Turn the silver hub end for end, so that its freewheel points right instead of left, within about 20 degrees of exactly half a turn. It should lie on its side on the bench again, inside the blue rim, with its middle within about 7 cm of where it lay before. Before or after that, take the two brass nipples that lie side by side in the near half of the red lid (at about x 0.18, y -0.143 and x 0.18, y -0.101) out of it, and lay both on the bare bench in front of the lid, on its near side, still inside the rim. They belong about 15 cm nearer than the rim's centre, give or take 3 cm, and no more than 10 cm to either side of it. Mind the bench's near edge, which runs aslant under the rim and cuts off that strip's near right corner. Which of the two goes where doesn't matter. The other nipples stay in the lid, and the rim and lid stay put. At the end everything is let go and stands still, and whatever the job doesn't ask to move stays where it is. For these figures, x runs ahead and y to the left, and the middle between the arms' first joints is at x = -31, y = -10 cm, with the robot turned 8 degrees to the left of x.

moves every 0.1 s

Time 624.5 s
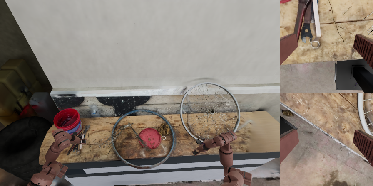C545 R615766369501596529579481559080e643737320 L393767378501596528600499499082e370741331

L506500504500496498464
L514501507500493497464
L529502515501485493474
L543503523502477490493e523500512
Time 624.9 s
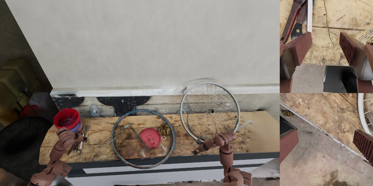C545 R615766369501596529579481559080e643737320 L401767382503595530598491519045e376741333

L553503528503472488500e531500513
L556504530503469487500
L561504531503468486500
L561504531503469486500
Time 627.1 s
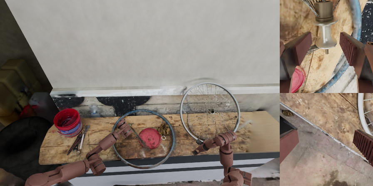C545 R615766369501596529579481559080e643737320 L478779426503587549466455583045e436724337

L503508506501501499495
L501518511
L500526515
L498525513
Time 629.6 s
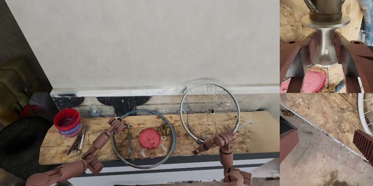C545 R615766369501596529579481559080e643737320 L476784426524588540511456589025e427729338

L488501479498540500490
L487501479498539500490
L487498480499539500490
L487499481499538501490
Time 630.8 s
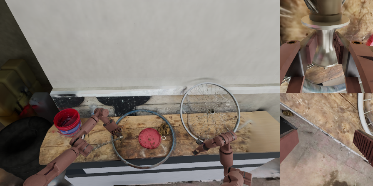C545 R615766369501596529579481559080e643737320 L466792408544589491587460527031e410712354

L500501500500500500513
L500500500
hold
hold
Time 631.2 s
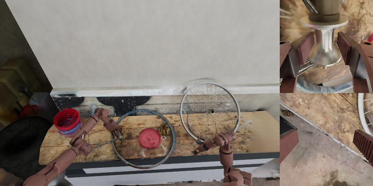C545 R615766369501596529579481559080e643737320 L466793408544589491587460527038e410712354

hold
hold
L500500500501500503500
L500501500503499506500
L499501500506498513500e507519491
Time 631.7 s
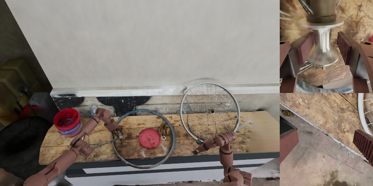C545 R615766369501596529579481559080e643737320 L466792409537593496590465527038e412714353

L497503499508498520500
L499502499510498523500
L499502499510498525500
L500502500509499523500
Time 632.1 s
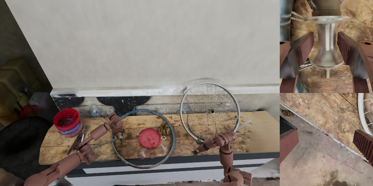C545 R615766369501596529579481559080e643737320 L465794409507599509596490528038e420717349

L499501500509499521500
L499499500507499515462
L500500499503499508462
L500500500501500503475
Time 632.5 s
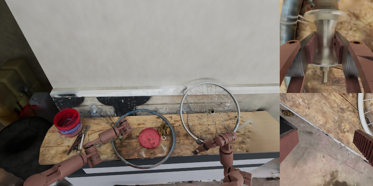C545 R615766369501596529579481559080e643737320 L464794409485597520595509529025e432713346

L500500500500500501476
L500500500500500500476
L500499500501500500476
hold
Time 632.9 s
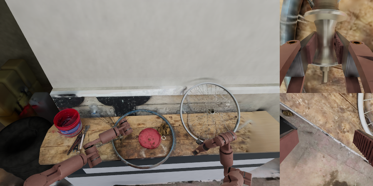C545 R615766369501596529579481559080e643737320 L464794409484597520595509529025e432713346

hold
hold
L500495500
L500490500
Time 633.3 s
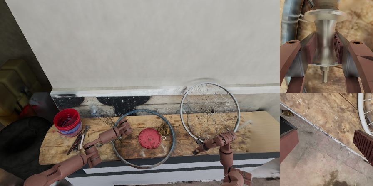C545 R615766369501596529579481559080e643737320 L464793408484597520595510530025e431713346

L502483502500505500490
L503476504500509500490
L505481508500519500490
L507489510500528500490
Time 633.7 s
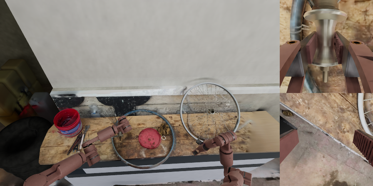C545 R615766369501596529579481559080e643737320 L466785410489597522599510507025e428712348

L508496512500535500490
L509499513501540500490
L509500514501541500490
L509501514500541500490
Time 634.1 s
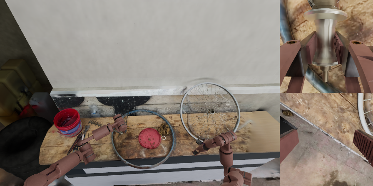C545 R615766369501596529579481559080e643737320 L471785416504597525584510447025e421713351

L508502513500539500490
L508504512500537500490
L506511510500528500490
L504517507500519500490
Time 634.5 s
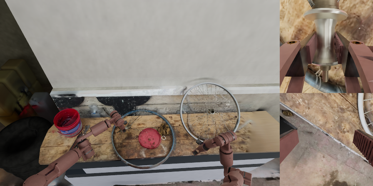C545 R615766369501596529579481559080e643737320 L473789421515597520549510413025e420708354

L503515503500511500490
L500513500
L501509500500501500522
L501506500500500500522
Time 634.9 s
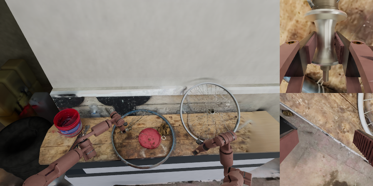C545 R615766369501596529579481559080e643737320 L474794421517597519543510410026e422707353

L501502500500500500519
hold
hold
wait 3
L499494499
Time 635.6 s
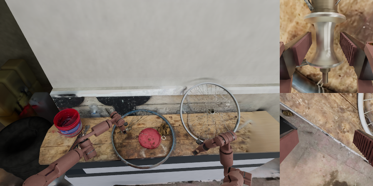C545 R615766369501596529579481559080e643737320 L475794421517597519543510410045e423706353

L498489498
L495478495
L493467493
L485466489
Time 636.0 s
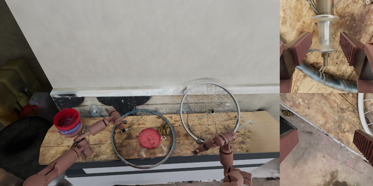C545 R615766369501596529579481559080e643737320 L472781419517597519543510410045e415709355

L479465486
L467475481
L459483477
L455489476
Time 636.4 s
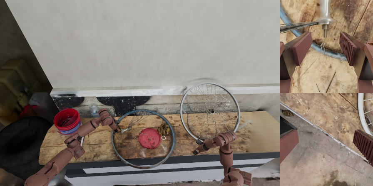C545 R615766369501596529579481559080e643737320 L458771410517597520542511410045e400715355

L458492478
L470496484e477516491
L481498490e488511493
L492499495
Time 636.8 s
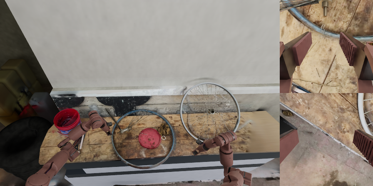C545 R615766369501596529579481559080e643737320 L447769405517597520543511410045e390720353

L497500499
hold
hold
R493501502500503501460
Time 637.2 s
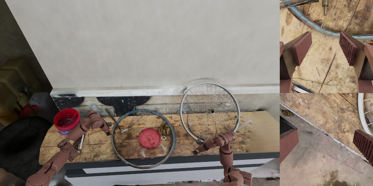C545 R614766369501596529579481558076e642737321 L446769404517597520543511410045e389720353

R486503503499507502460
R470506507498514503460
R456508511497521505467e468497518
R445509513497525507482e458497519
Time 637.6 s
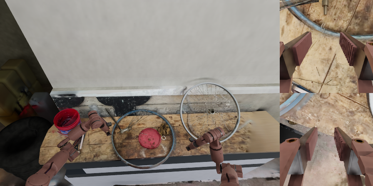C545 R600769373502597525593489535024e630737327 L446769404517597520543511410045e389720353

R440512513496527506492
R434511514496528507500
R435511514496529507500
R434512514496529508500
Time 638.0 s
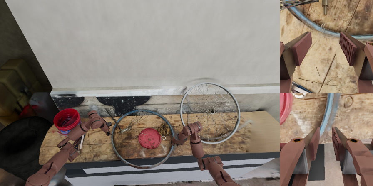C545 R574774381502598519599500489020e603737332 L446769404517597520543511410045e389720353

R434512513496528508500e442490500
R435512512495529507500
R435511513495529507500
R435511513496529507500
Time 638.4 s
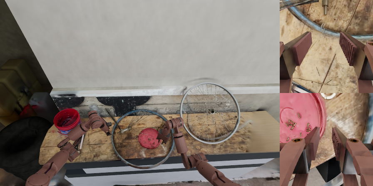C545 R547780389499599513584509446020e580730332 L446769404517597520543511410045e389720353

R438513511495529507500
R443516510496524506500
R454521508497520505500
R467521505498514504500
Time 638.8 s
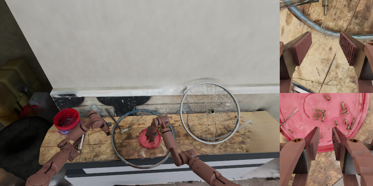C545 R525788395494599511558513419020e565718332 L446769404517597520543511410045e389720353

R478521502498509502500
R489515501499505501500
R497507499
R500504500
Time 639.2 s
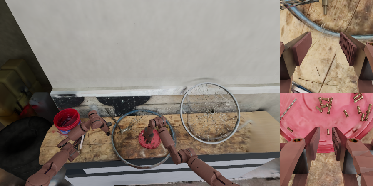C545 R521793396493599510553513416020e562714333 L446769404517597520543511410045e389720353

hold
hold
hold
hold
R500500499499500500494
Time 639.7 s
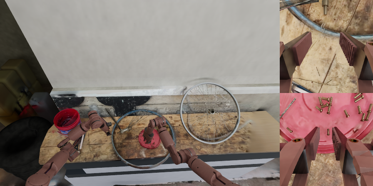C545 R521793395493599510553512416019e562714333 L446769404517597520543511410045e389720353

R501501498499500500494
R501501499
R500501499
R501502498
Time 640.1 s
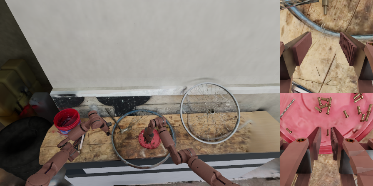C545 R521793396493599510552513416015e563714333 L446769404517597520543511410045e389720353

R501502499
R500503500e500495502
R499503500e499494503
R500502499
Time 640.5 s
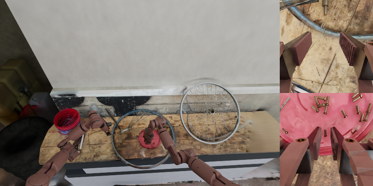C545 R521795395493599510553512416015e563715333 L446769404517597520543511410045e389720353

R500502500
R500503500e499495502
R501503499
R501502499
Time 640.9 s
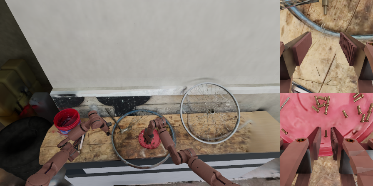C545 R521795395493599510553512416015e563715333 L446769404517597520543511410045e389720353

R500502500e499494502
R500503500e499494502
R500502500e499494502
R500500500
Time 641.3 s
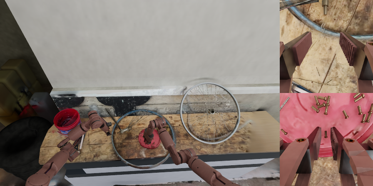C545 R521796395493599510553512416015e563715333 L446769404517597520543511410045e389720353

hold
hold
hold
R500501500500500500484
R500502500500500500484
